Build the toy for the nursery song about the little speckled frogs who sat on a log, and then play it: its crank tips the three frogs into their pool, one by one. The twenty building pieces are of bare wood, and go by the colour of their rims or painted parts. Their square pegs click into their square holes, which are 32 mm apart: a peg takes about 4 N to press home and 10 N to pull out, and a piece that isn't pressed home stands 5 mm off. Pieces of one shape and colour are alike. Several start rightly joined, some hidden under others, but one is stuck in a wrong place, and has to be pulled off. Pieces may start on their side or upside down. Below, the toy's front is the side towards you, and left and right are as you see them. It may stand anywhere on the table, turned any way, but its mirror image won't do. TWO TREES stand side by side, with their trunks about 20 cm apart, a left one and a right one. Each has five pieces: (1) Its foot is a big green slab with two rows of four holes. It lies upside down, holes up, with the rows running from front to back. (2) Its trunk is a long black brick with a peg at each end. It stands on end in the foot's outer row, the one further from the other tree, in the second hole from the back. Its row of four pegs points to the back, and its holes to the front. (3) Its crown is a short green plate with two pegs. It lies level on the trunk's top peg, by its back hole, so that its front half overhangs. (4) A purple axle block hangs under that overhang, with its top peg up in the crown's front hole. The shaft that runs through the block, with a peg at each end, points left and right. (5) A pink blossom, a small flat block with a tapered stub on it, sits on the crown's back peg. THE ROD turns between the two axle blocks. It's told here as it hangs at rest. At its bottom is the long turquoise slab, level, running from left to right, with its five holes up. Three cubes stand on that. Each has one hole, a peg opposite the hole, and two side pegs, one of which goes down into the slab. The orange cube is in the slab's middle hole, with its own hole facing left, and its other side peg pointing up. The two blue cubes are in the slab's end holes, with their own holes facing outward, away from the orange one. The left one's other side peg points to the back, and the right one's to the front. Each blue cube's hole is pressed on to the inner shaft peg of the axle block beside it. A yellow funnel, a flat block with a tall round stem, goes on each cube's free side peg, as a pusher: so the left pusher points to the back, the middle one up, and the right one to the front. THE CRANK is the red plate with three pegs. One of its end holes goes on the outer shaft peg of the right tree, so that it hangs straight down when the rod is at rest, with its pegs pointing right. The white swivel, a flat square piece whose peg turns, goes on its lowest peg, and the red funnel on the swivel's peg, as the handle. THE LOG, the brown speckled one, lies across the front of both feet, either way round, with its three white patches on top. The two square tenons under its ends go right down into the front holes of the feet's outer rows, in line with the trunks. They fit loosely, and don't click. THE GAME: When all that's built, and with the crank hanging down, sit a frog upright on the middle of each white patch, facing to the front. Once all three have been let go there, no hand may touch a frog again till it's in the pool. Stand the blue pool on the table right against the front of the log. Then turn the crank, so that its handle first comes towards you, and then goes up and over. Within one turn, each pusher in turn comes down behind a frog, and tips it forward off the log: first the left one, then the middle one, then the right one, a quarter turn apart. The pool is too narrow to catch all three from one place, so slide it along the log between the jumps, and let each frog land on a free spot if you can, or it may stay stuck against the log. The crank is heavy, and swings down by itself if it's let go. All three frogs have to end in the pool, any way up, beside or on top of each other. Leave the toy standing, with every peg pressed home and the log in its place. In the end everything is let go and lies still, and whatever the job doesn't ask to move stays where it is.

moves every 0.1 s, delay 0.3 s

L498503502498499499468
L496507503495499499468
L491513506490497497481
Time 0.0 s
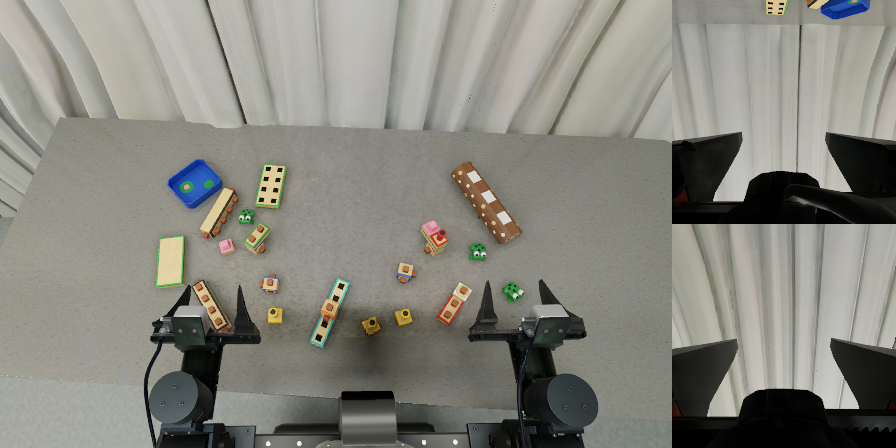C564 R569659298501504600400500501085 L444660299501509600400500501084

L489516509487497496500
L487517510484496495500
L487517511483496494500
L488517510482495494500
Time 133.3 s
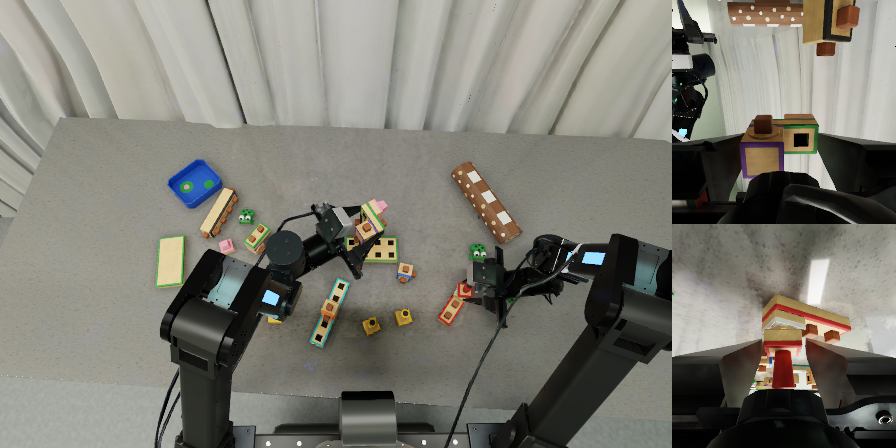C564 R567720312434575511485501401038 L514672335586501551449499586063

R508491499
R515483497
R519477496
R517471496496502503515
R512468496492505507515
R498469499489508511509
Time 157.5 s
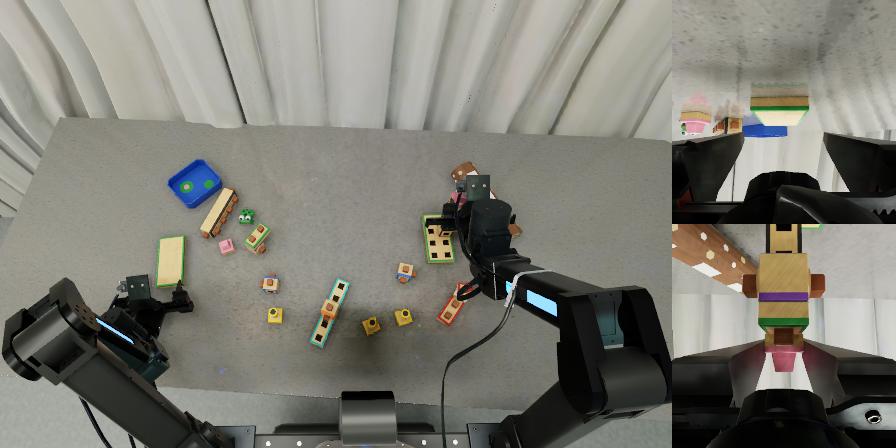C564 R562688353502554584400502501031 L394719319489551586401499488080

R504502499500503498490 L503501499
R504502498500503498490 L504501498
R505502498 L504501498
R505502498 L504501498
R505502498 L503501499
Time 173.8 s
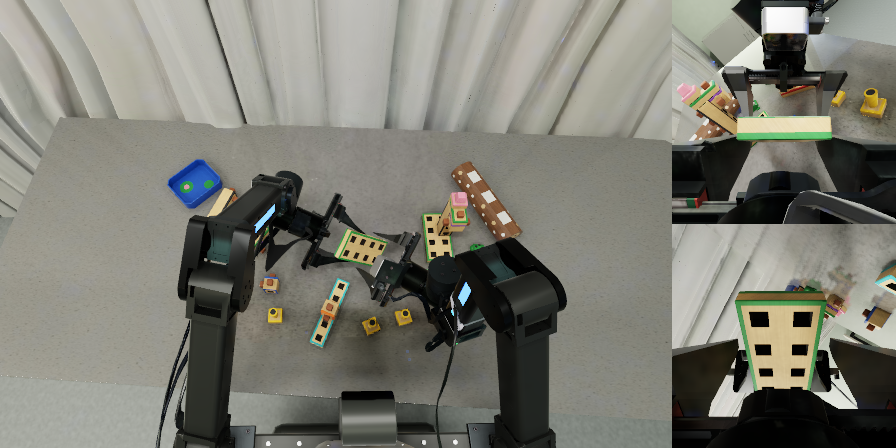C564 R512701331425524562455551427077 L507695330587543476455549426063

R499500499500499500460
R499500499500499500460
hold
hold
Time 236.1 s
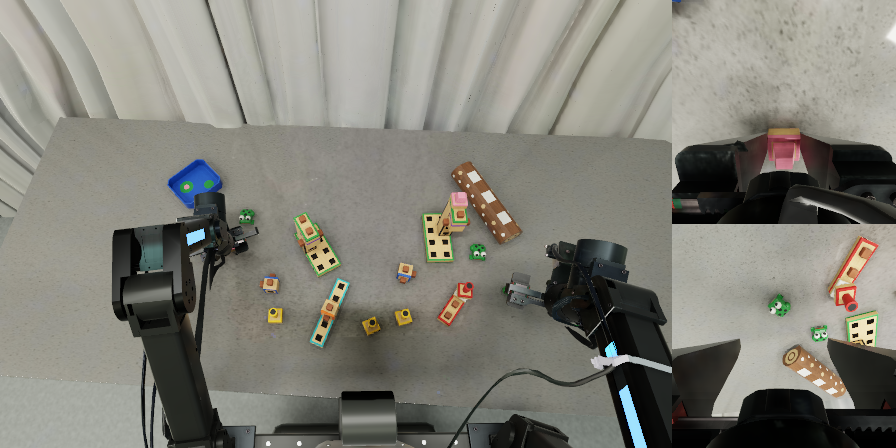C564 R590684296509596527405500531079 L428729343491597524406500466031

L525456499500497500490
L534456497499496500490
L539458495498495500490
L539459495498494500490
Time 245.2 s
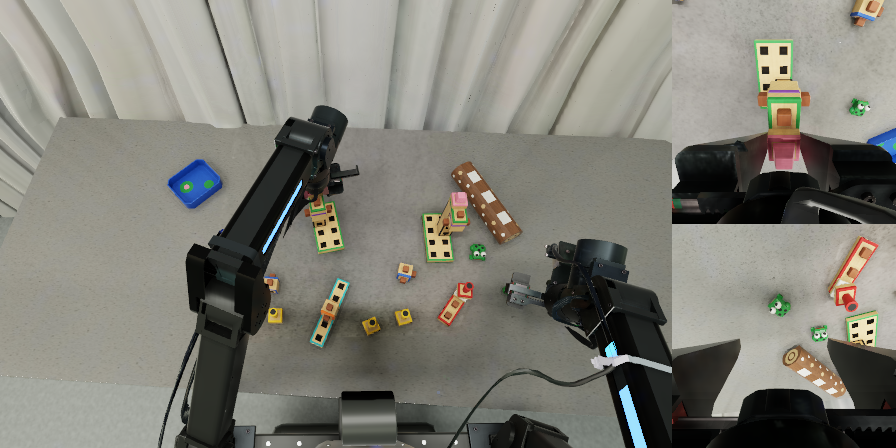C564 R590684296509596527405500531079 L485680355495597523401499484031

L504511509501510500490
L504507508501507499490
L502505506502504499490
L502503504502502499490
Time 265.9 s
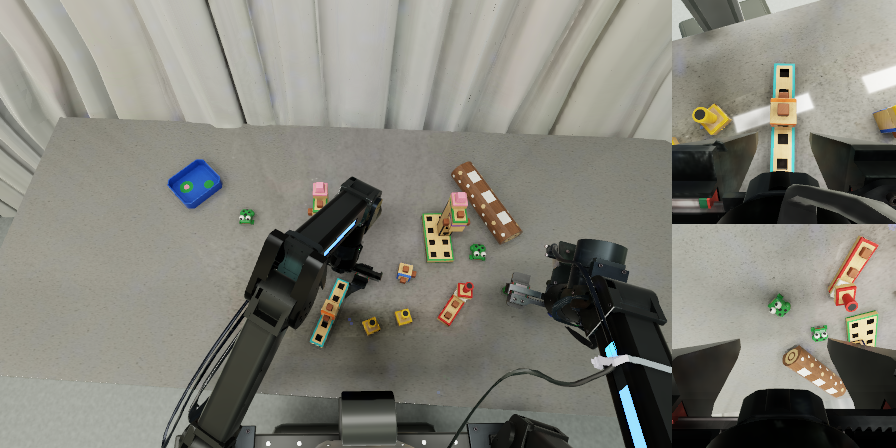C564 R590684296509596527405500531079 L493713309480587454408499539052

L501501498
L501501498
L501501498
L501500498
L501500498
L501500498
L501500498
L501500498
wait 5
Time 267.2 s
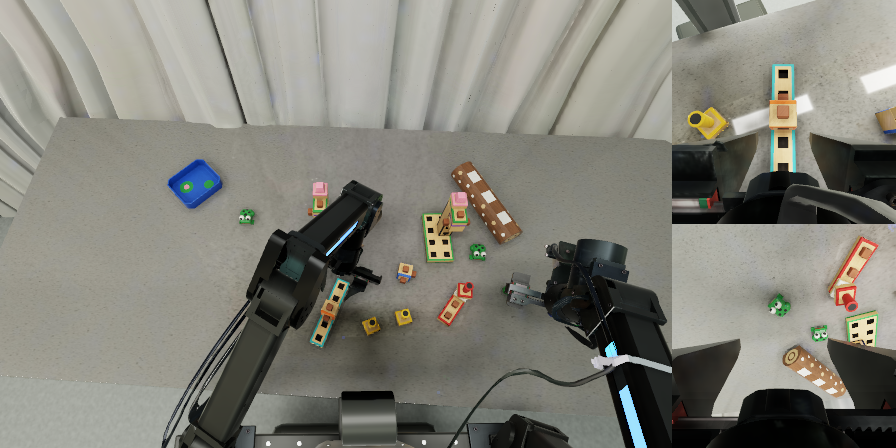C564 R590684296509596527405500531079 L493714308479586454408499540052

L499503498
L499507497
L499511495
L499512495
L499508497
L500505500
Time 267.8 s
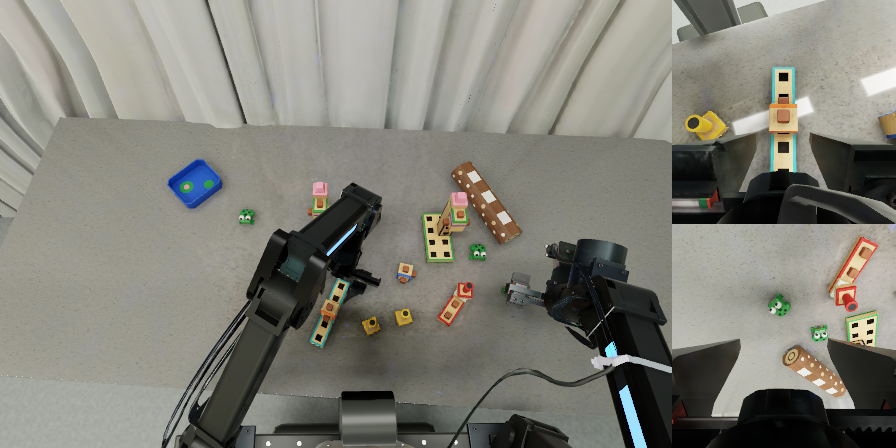C564 R590684296509596527405500531079 L492716307479585453408499540052

L500505500
L500506499
L500505499
L500505499
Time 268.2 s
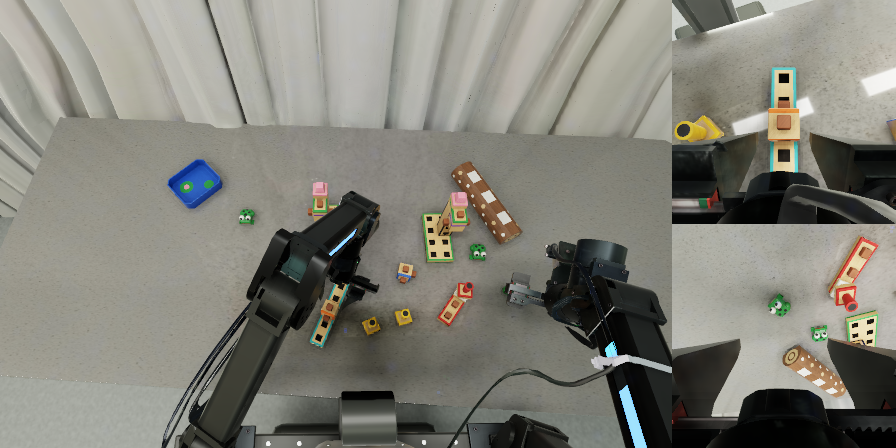C564 R590684296509596527405500531079 L492719305479585452408499540052

L500505498
L500504499
L501502501
L501500502
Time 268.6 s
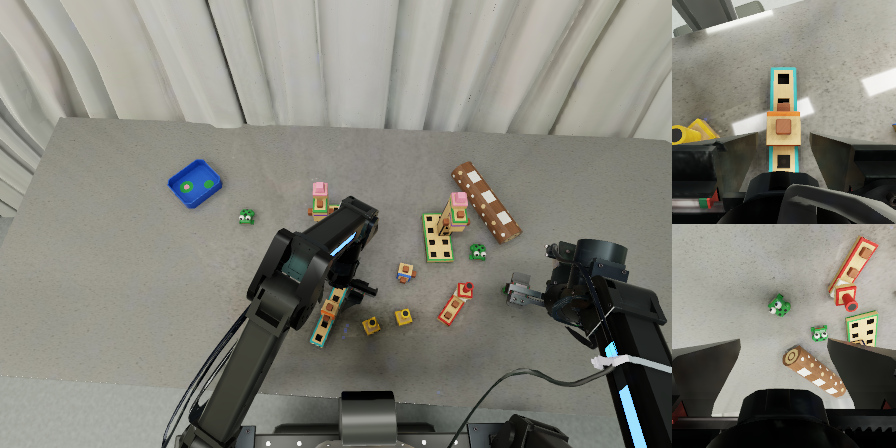C564 R590684296509596527405500531079 L491722304479585452409500540052

L501499502501500499460
L501499502501500499460
L501499502501500499460
L501499502501499499469
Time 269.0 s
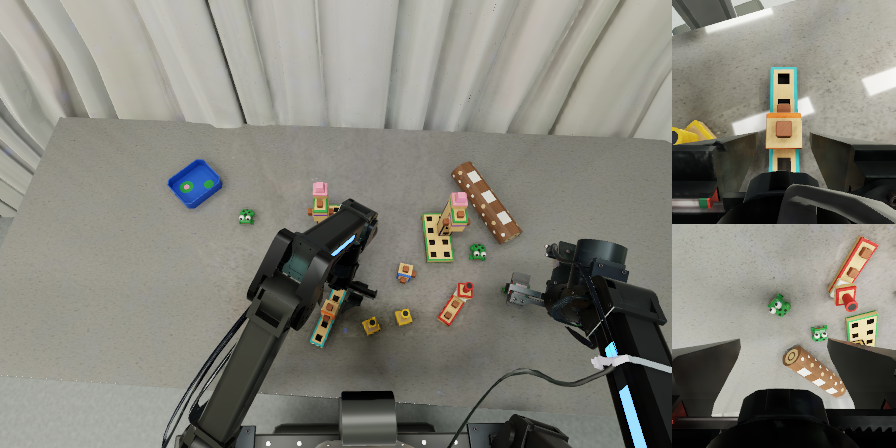C564 R590684296509596527405500531079 L491723303479585453409500541046

L501499502501499499469
L501499501501500499469
L502499501
L501499502
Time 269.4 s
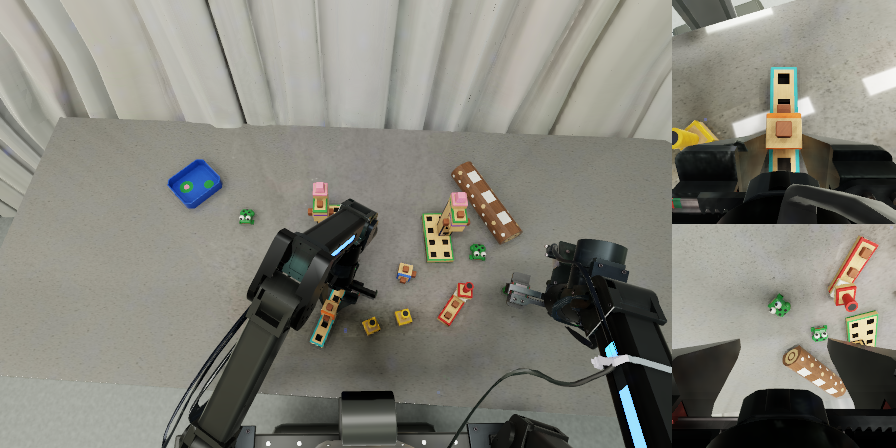C564 R590684296509596527405500531079 L491723303479585453409500541031

L501499502
L501499502
L501499502
L501499502
L501499501
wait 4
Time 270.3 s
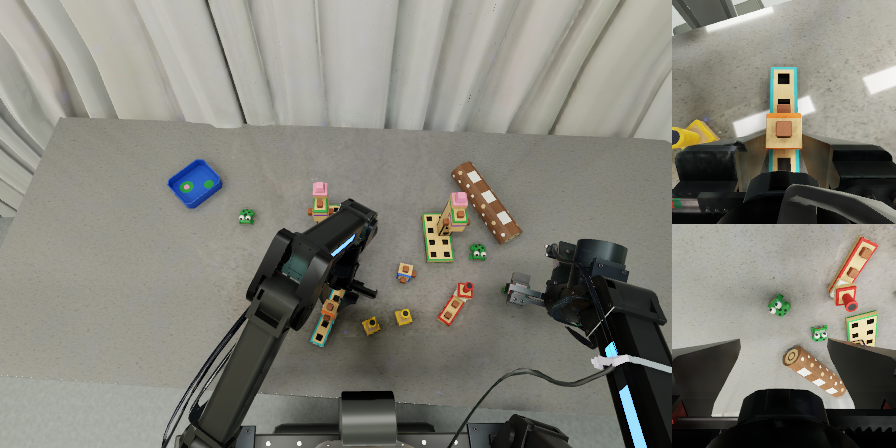C564 R590684296509596527405500531079 L491723303479586453409500541031

L500493501
L500486501
L501477502502495501490
L502472504504491502490
L503470505506486502490
L502472506507483503490
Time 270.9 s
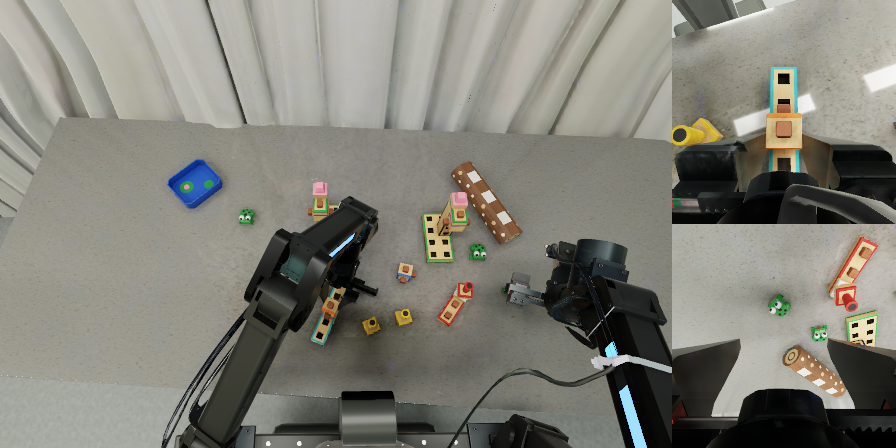C564 R590684296509596527405500531079 L492720304480587454408500540031

L501476505507480503490
L501480505507479503490
L502484505507478503490
L502487506507478502490
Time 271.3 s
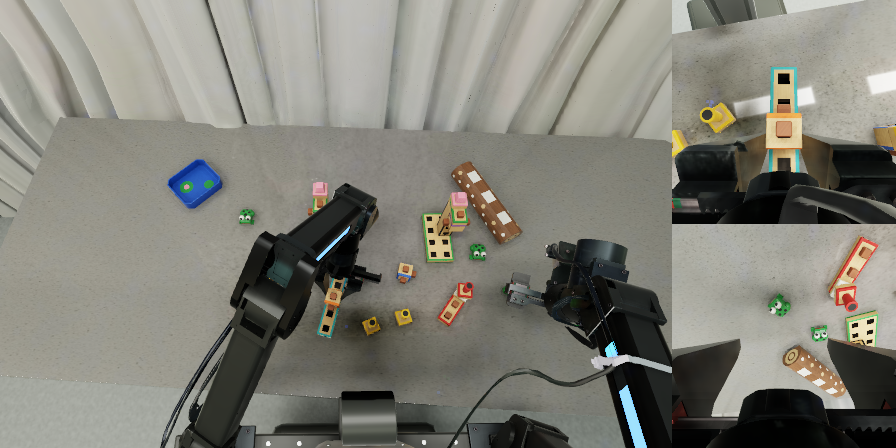C564 R590684296509596527405500531079 L493709307486590459403496525031

L502490506507478502490
L501491507507478502490
L502493507507478501490
L501494507506477501490
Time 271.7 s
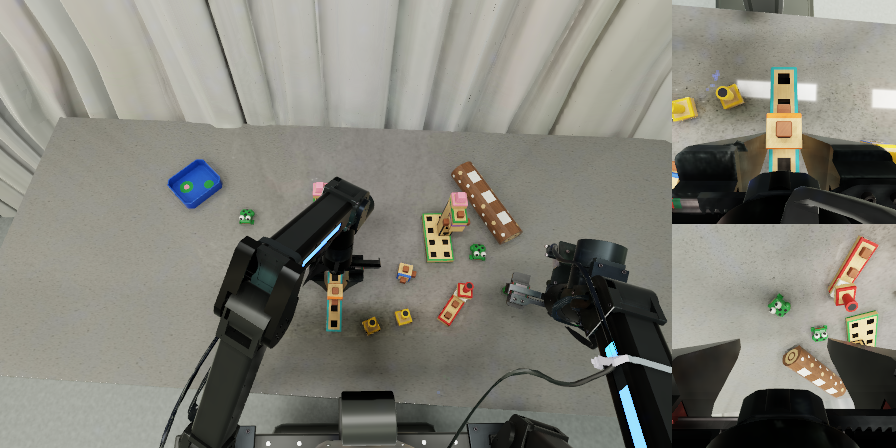C564 R590684296509596527405500531079 L494703308494593465400493499031

L501495507506477501490
L501496507506477501490
L502497507505477500490
L502497508505477499490
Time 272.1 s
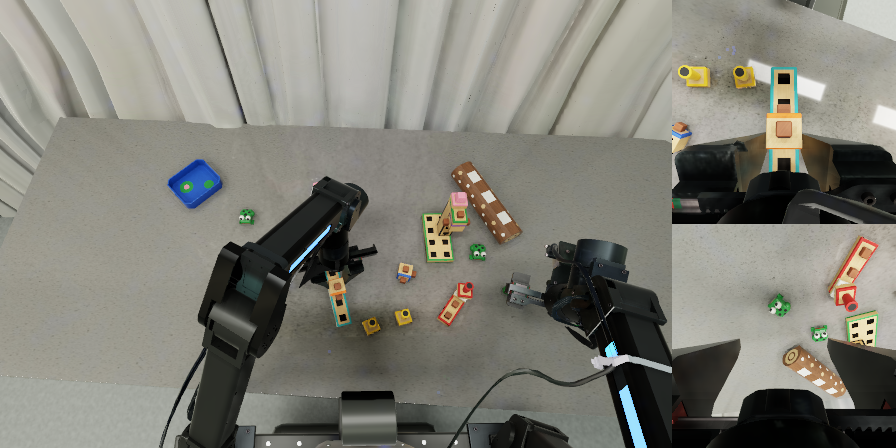C564 R590684296509596527405500531079 L495700310502596472404493472031

L501498508505477499490
L501498508504477499490
L501499508504477498490
L501499507504477498490
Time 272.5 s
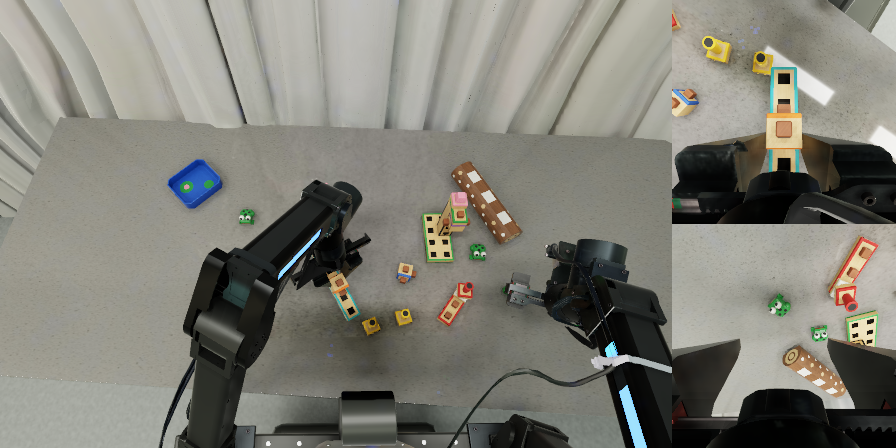C564 R590684296509596527405500531079 L495699312509597479415496447031

L501499508503476498490
L501499508503476497490
L500500508503477497490
L500501508503477496490
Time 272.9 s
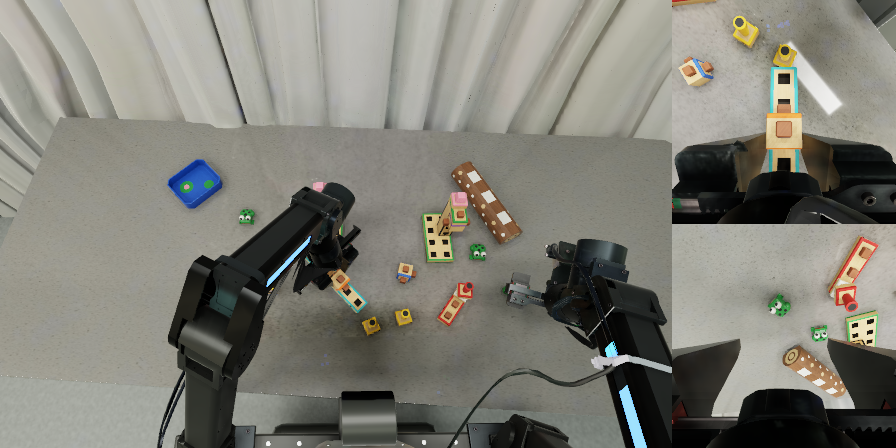C564 R590684296509596527405500531079 L496698313516598486433501426031

L501502509502477496490
L501502509501477496490
L501503509501477495490
L500503508501477495490
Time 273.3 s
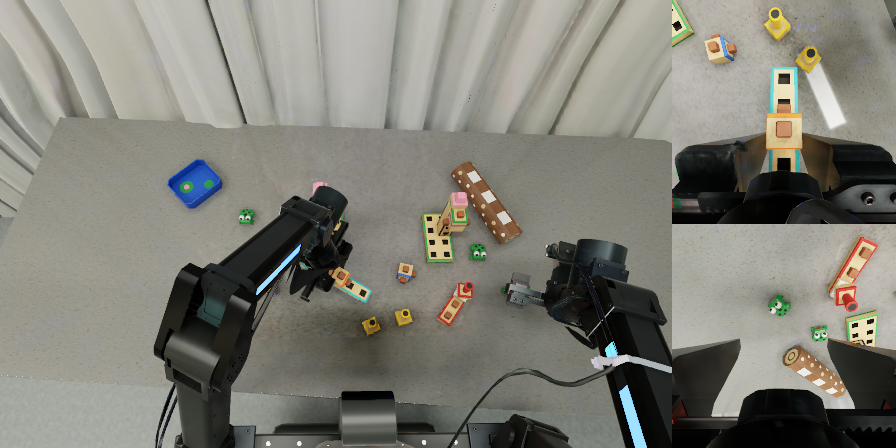C564 R590684296509596527405500531079 L496699315523597494455505411031

L500505508501477494490
L501505509501477494490
L501507509501477493490
L501508509500478493490
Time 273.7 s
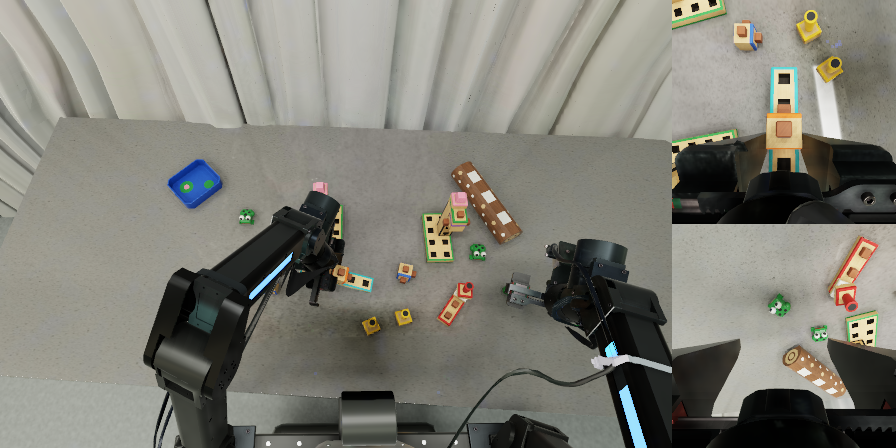C564 R590684296509596527405500531079 L496700317530596501482507402031

L501511509500478492490
L500513508500478492490
L500517507499478491490
L500520507499478491490
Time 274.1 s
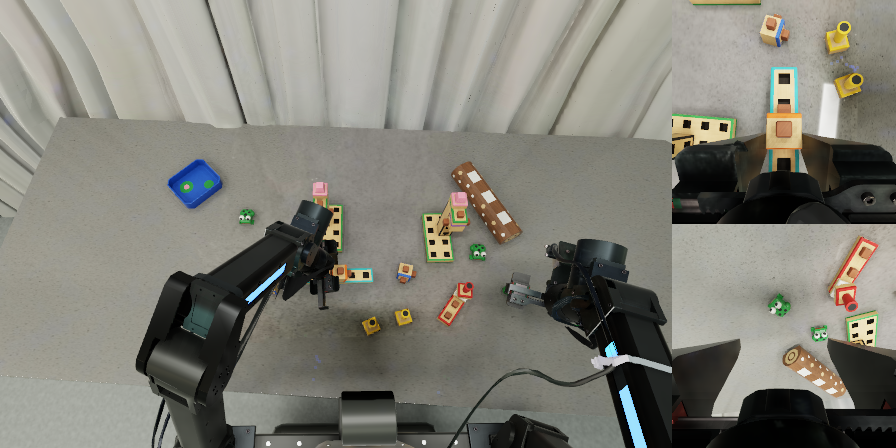C564 R590684296509596527405500531079 L496704318535593509509506401031

L500522505499481492490
L499521503500485493490
L500517504500489494490
L500510504501492496490
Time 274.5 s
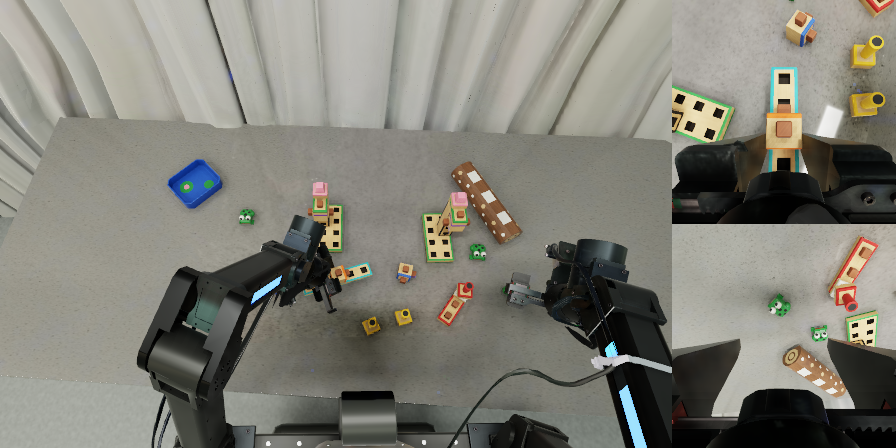C564 R590684296509596527405500531079 L495711319541590517534502406031

L501508504501495497490
L500509503501497498490
L500509502
L500508501
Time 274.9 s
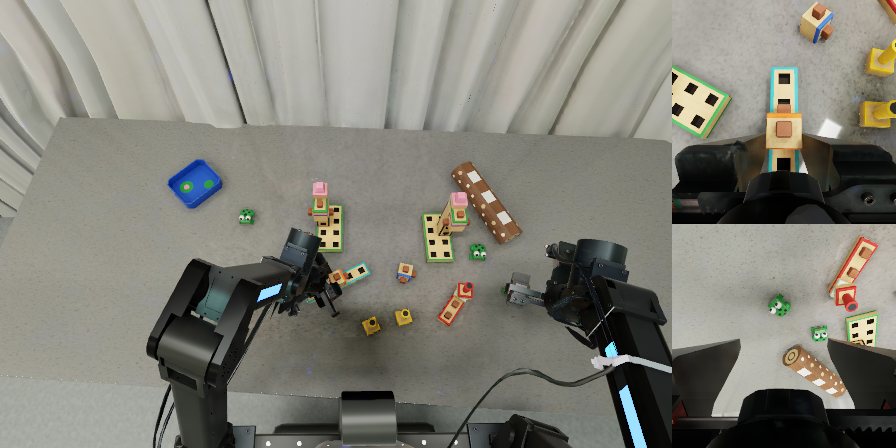C564 R590684296509596527405500531079 L495717319544587522545500411031

L500507502
L500505501
L500505501
L500506502
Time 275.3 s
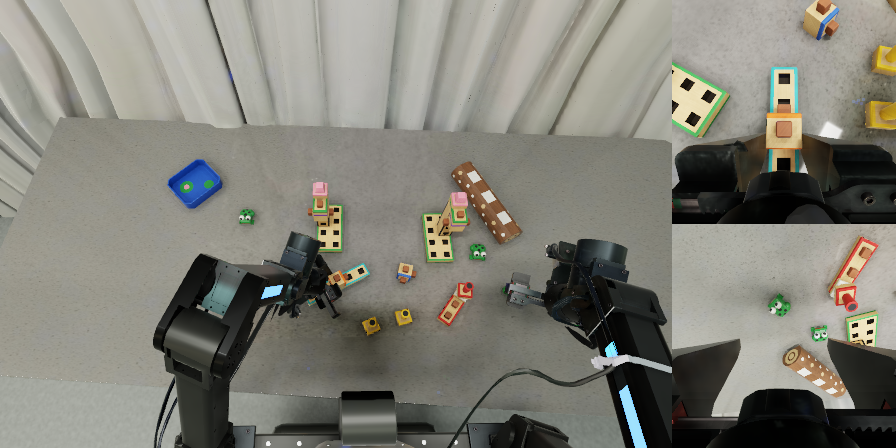C564 R590684296509596527405500531079 L494720319544587522546499411031

L500505501
L500502501
hold
hold
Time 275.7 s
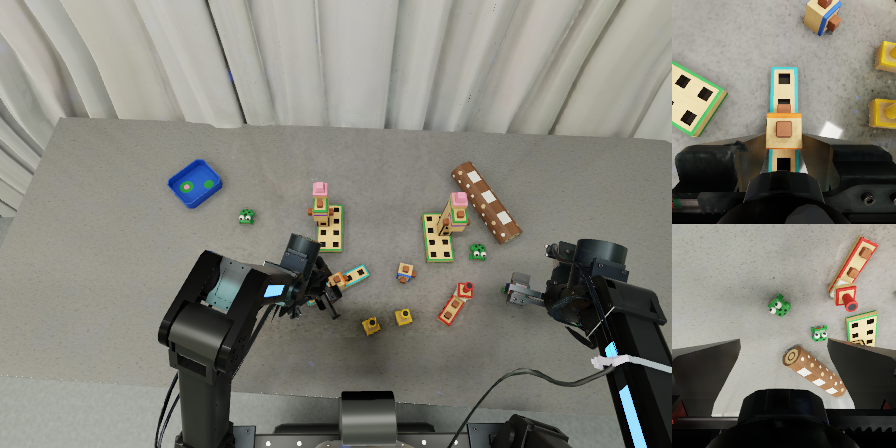C564 R590684296509596527405500531079 L494722319544587523546499411031

hold
L500501501500498500517
L500501501499499500517
L499500501500499500515
hold
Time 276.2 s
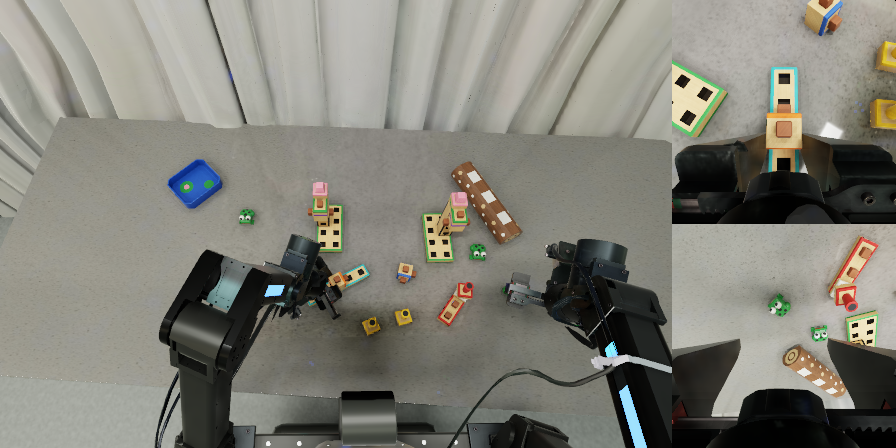C564 R590684296509596527405500531079 L495722319545587523547499412032

hold
hold
hold
L497496499
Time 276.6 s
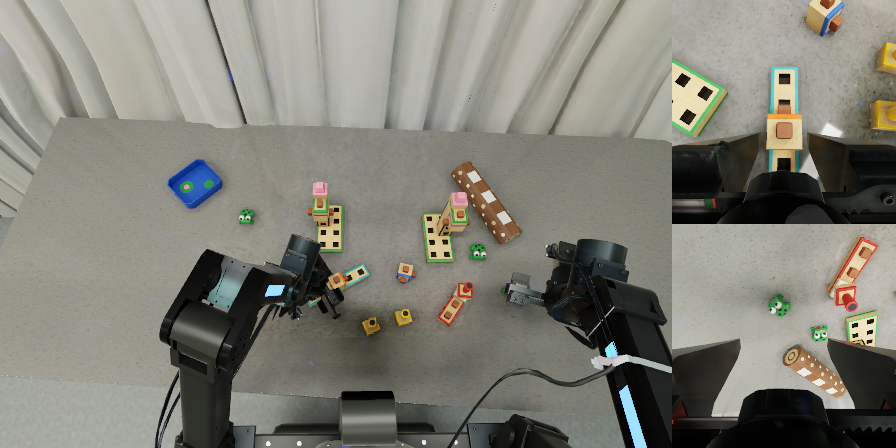C564 R590684296509596527405500531079 L495723319545586523547499412047

L495491498
L492485496
L489481494
L489482493498503505506
L490486493497504510506
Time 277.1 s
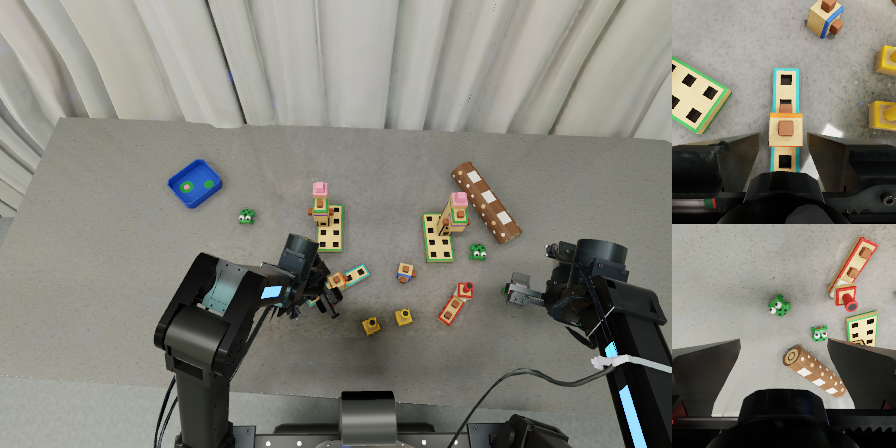C564 R590684296509596527405500531079 L493720319545586524548500412047

L489490493496506516500
L487493493496507519500
L485495494495507521500
L485496494495507521500
